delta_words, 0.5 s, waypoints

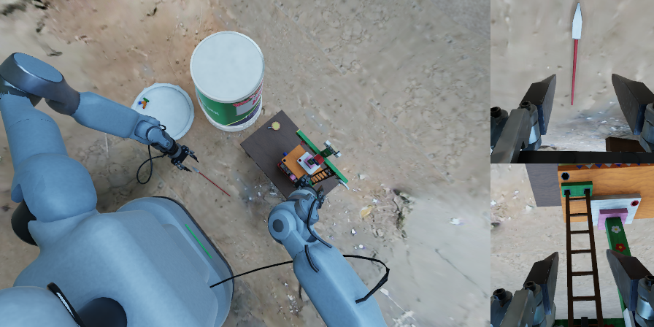R 225 805 57, 43 82 38, -66 1 75, 44. L -231 1124 150, 40 86 -33, 56 6 83, 49. Camera 1205, 0 99 14, 100 0 0

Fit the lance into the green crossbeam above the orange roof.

R right 0 open 1 L left 17 down 16 away 1 tipaway 3 cw 3 tipright 1 close 1
